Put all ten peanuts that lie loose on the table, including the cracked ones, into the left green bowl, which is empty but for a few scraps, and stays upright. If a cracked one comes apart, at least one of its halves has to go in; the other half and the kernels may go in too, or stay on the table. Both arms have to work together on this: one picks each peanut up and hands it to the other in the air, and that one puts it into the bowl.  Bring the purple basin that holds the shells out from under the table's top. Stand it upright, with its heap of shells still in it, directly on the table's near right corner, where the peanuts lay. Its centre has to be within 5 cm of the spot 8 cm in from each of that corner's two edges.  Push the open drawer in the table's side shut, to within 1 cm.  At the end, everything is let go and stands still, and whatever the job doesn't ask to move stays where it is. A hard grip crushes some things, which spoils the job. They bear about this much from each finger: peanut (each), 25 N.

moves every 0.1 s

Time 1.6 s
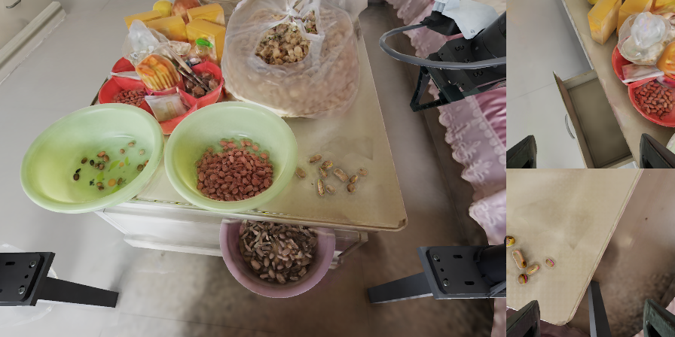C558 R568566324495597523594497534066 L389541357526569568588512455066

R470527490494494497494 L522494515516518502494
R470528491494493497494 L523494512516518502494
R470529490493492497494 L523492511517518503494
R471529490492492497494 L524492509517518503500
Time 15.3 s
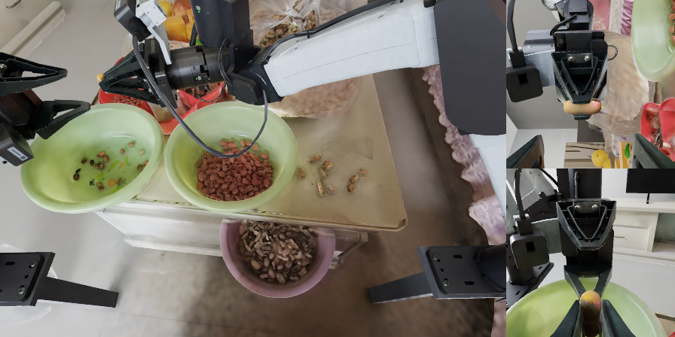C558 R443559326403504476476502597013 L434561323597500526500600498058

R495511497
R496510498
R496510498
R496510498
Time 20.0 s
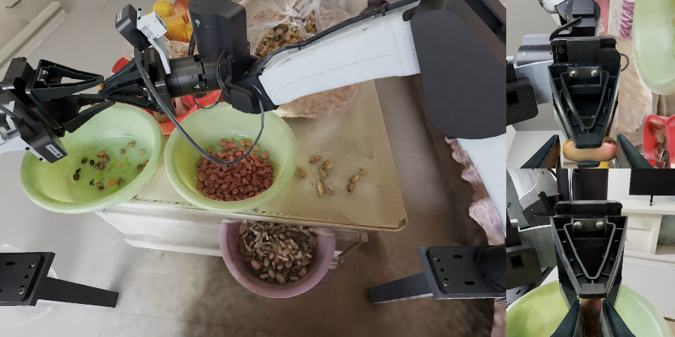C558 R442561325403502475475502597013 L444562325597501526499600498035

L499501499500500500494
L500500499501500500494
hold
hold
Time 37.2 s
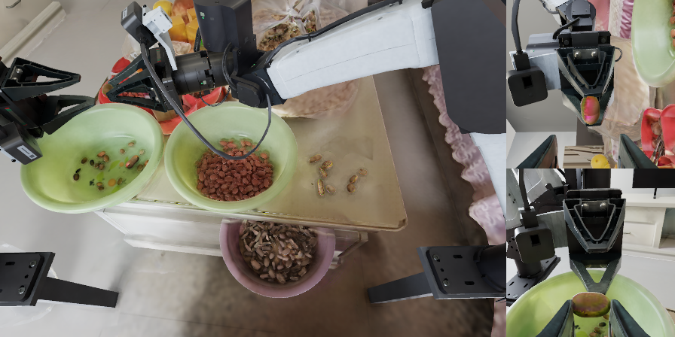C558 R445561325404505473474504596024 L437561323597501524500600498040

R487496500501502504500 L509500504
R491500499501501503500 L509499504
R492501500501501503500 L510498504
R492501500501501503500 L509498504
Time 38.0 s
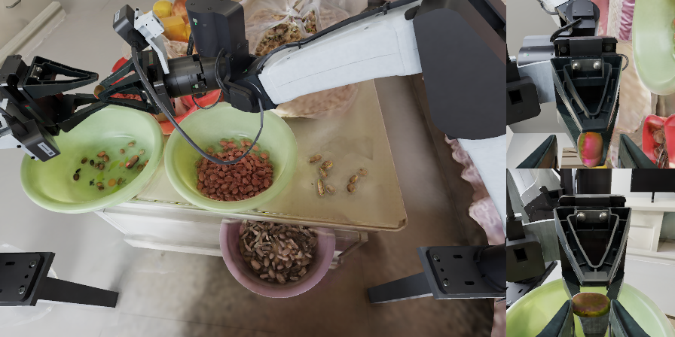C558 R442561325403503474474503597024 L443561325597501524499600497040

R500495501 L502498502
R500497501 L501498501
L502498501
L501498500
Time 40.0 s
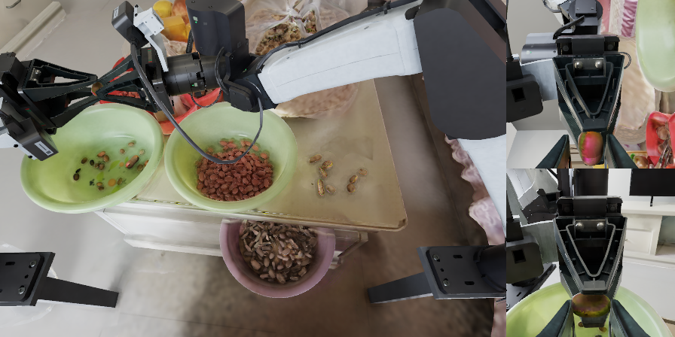C558 R442560325403502475475502597024 L442560325597501526500600499023

L500501499500501500494
L500500499500500500494
L500500499500500500494
L500500500500500500494
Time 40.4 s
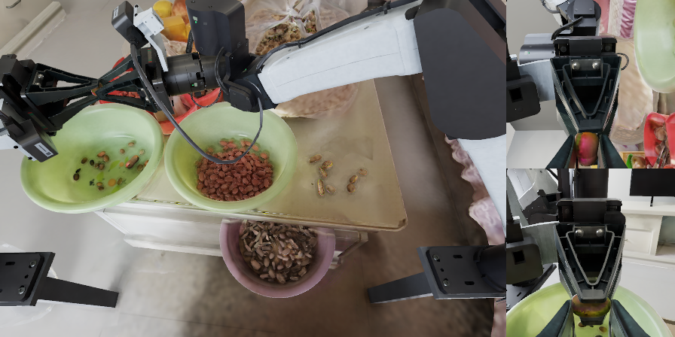C558 R442560325403502474474502597024 L442561324597501526499600498015

hold
hold
hold
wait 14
R500501500500500500514
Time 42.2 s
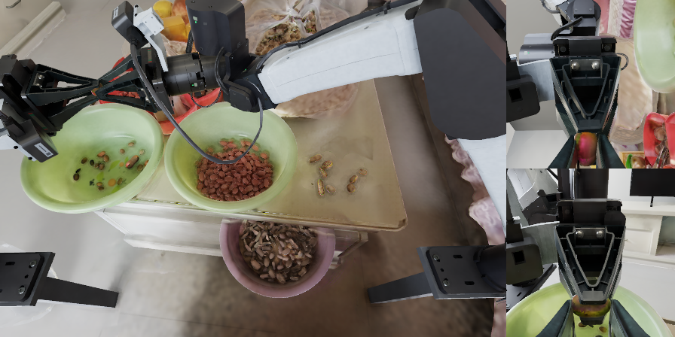C558 R442560325403502474474502597027 L442561324597501526499600498014

R500500500500500500514
R500500500500500500509
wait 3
R506499501
R512500503
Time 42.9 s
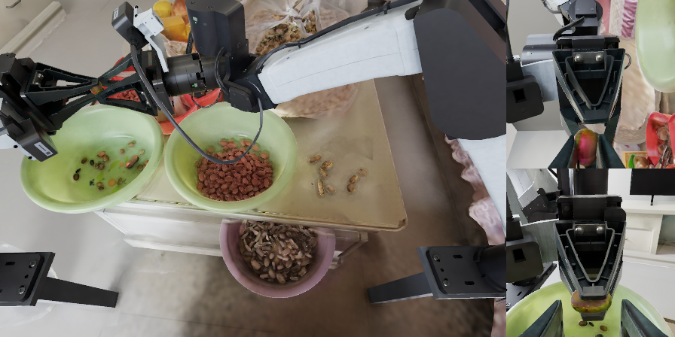C558 R442562325403503474474503597038 L442560324597501526500600499014

R523500504500500499495 L501506504496499502500
R533492507502500500495 L502512508492497503500
R541480508507497496494 L503522513486494506500
R544466506513494493494 L503531516481492508500
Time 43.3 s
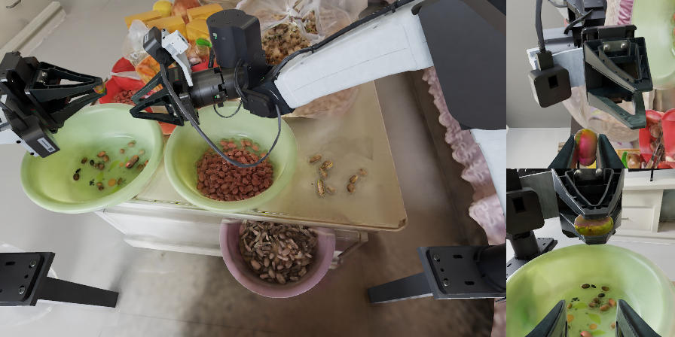C558 R451570328404512475476508597031 L442562327596504528498600493014

R546463500516492489494 L503539516477491511500
R548474494516490484495 L502544514476491512500
R550492488514490480500 L501548509475492514500
R552506487512490476500 L500551505475492516500
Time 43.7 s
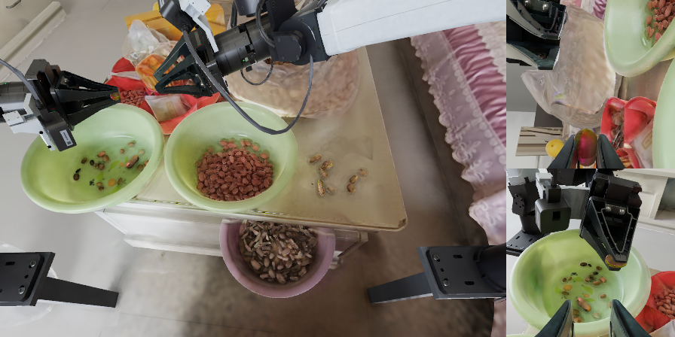C558 R464562329408530473471497596025 L443571332592520533489595472014

R554508486511490476500 L498550500476493517500
R556502487512490477500 L496549497477494517500
R544495488510492484500 L496540495482495514500
R545492488510493485500 L495538491483497514500
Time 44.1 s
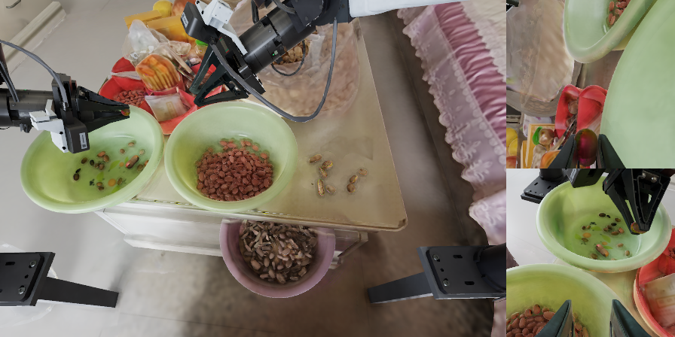C558 R477566327420551470462496593025 L442581332586538533480586454014

R547494488511493484500 L495537488483497515500
R541493490510494486500 L496532490485498513500
R544491491510494486500 L494533487485499514500
R547491490511494486500 L492534484484499515500
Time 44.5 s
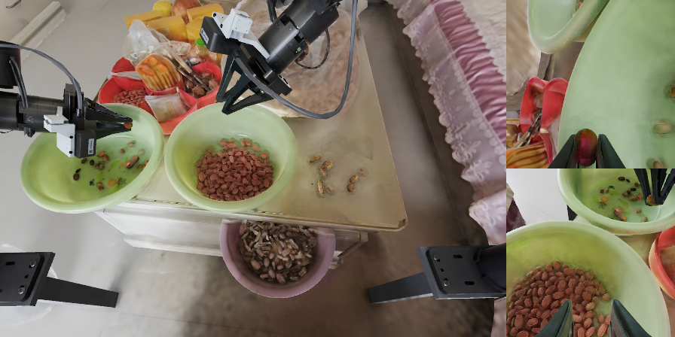C558 R488569325431566470456495590025 L440588331580552530472577442014

R544491490509495487500 L493531484485500514500
R547493489510494486500 L492530481485500514500
R550498487509494485500 L490530479485501515500
R549501487508495485500 L491528478486501514500
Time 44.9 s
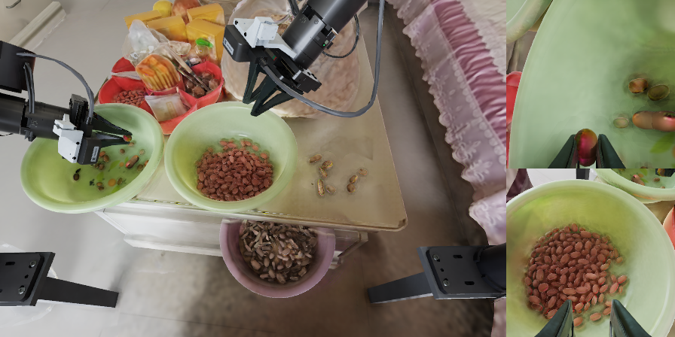C558 R499569323442577474451492587025 L438595327573564524464566433014

R552504485508495484500 L493521482489502511500
R552505486508495483500 L496516486492502507500
R550505486508495484500 L498511490495502505500
R551507486508495484500 L499509492496502503520
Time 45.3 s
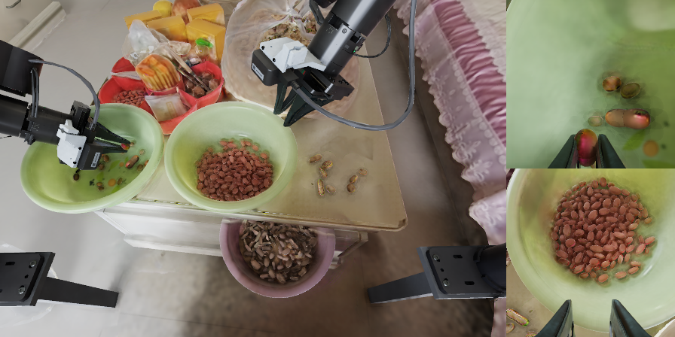C558 R512572320456587479446493584025 L436597325569570520461559430018

R553509486508495484500 L500507493497502503520
R552509487508495484500 L501507493497502502512
R552510487508495484500 L502502497500501499514
R551512487508495484500 L503497502502501496514
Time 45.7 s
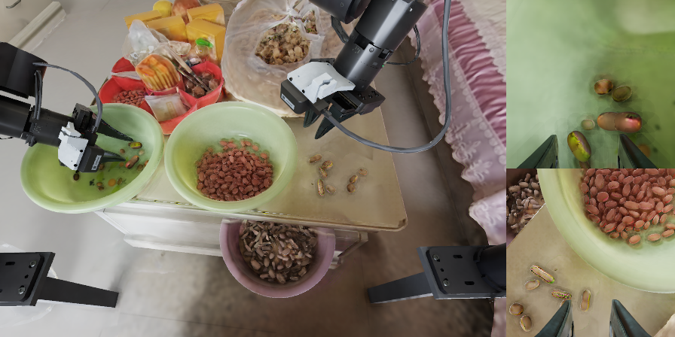C558 R525577317470594485442495581025 L437598324568571518459558430043

R550514487508495484500 L504493506505500494508
R548517488508495484500 L505487508507500490500
R546520489509495484500 L506483509509501487500
R544523489509495484500 L505480509510500485500
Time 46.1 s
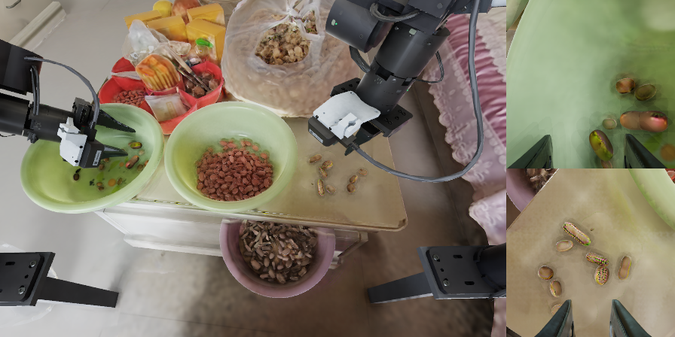C558 R539584314487599491438499579025 L438596327572565523462565434047

R536526492508495486500 L505478508510500484500
R526526494507495489500 L505476506511501485500
R518524496506496492500 L504476505510501486500
R513520497506497495500 L503478504509501488500
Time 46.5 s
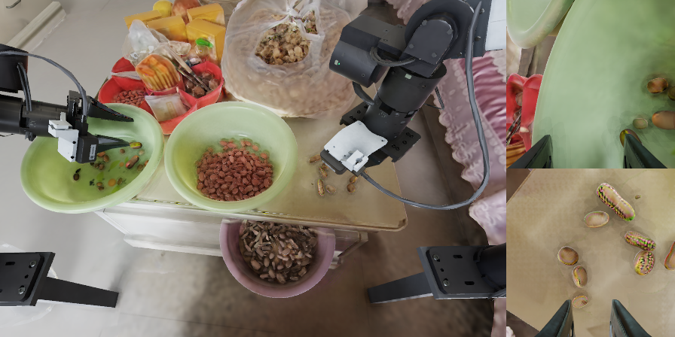C558 R547593312499600496436502577025 L439591330579554529470575441047

R510516497505497496500 L503482503507501489500
R507508497503498497500 L502487500504501492500
R505502498 L501486499504501492500
R504499497 L499486499505501492500
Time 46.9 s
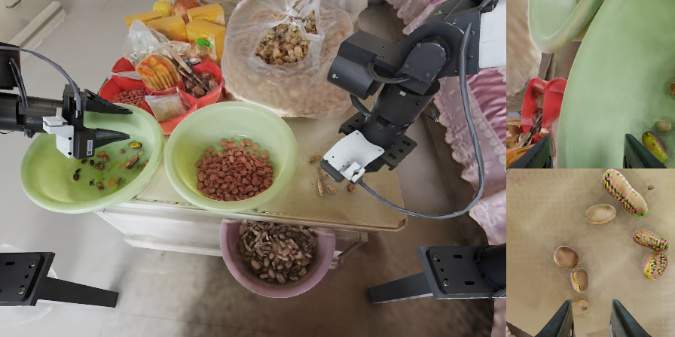C558 R548597313500600500435500576025 L440587331582548530473580446047

R505499495 L499485499506501491500
R506499494 L499485498506501491500
R506499493 L499485498506502491500
R506499493 L499484498506502491500
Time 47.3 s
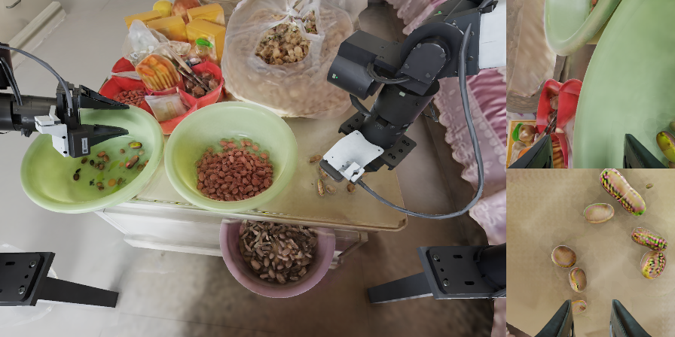C558 R548597313501600501435500576025 L440585332585542532477584450047

R505498494 L499485498505501492500
R504498496 L500489497503501494500
R502497498 L499492496502501495500
R501498499 L499494497501500496500
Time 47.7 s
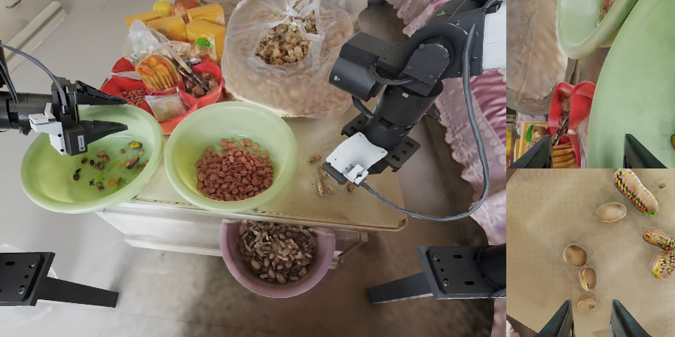C558 R549596312502600500434502575025 L440582332587538533480586454047

L498495496501500497500
L498497496
L498497497
L499498498
